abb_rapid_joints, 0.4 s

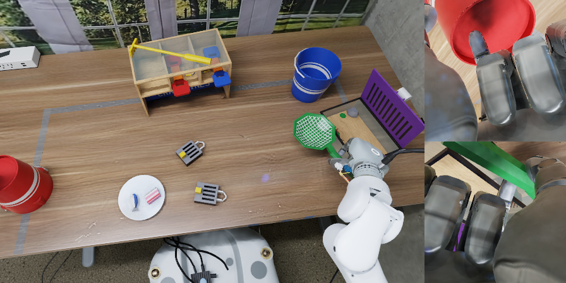R joints -81 -17 -5 -136 -87 -59 47, 411 -374 94, 21 2 -98, -44 90 -7, 15, tips -53 -149 231, -51 -174 232, -23 -143 136, -2 -144 133, 17 -150 125. L joints 77 58 -37 -87 34 -54 -40, 418 506 162, 1 17 -98, 100 -7 0, 34, tips -79 141 219, -80 186 221, -45 148 126, -24 151 123, -4 157 116. Camera 158 3 772, 46 -6 -89, -15 -99 -1
T_ROB_R: MoveAbsJ [-81.3,-16.8,-4.9,-135.9,-87.1,-58.7,47.2], vmax, fine, tool0;
T_ROB_R: g_MoveTo 15.0;
T_ROB_R: Set_thumb [-52.8,-149.5,230.9];
T_ROB_R: Set_index [-51.1,-173.5,232.4];
T_ROB_R: Set_middle [-23.2,-142.5,136.3];
T_ROB_R: Set_ring [-2.2,-144.2,133.0];
T_ROB_R: Set_little [17.5,-150.2,125.2];
T_ROB_L: MoveAbsJ [76.8,58.4,-36.8,-87.1,34.0,-53.7,-40.1], vmax, fine, tool0;
T_ROB_L: g_MoveTo 34.4;
T_ROB_L: Set_thumb [-79.3,141.5,219.5];
T_ROB_L: Set_index [-79.8,186.2,221.0];
T_ROB_L: Set_middle [-44.9,148.0,125.8];
T_ROB_L: Set_ring [-24.1,150.6,123.1];
T_ROB_L: Set_little [-4.4,156.8,115.8];

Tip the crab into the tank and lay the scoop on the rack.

T_ROB_R: MoveAbsJ [-82.5,-16.1,-4.4,-135.9,-86.8,-59.4,45.3], vmax, fine, tool0;
T_ROB_R: g_MoveTo 0.0;
T_ROB_L: g_MoveTo 33.7;
T_ROB_L: Set_thumb [-79.5,141.2,219.5];
T_ROB_L: Set_index [-79.9,186.6,221.1];
